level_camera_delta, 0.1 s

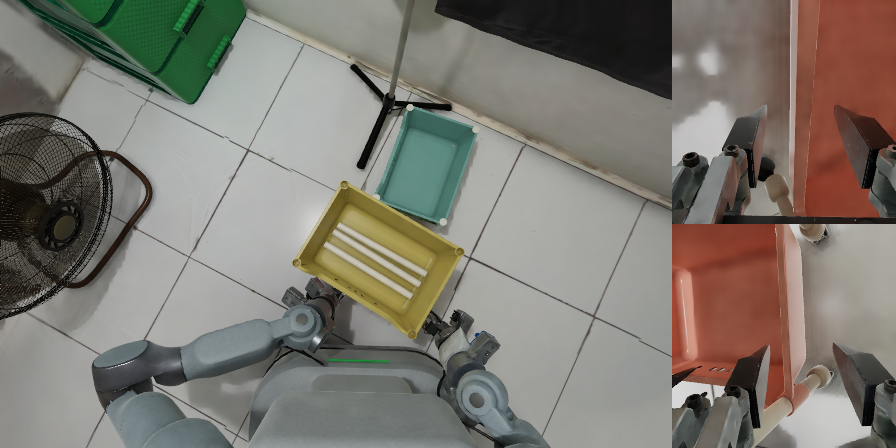R 187 1026 -121, -20 87 46, 77 43 -47, 43. L -26 1110 -69, 33 91 24, 48 -38 79, 45. Camera 1231, -5 99 11, 100 5 0

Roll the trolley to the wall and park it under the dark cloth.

R487513510499500500501 L486474494500501499500
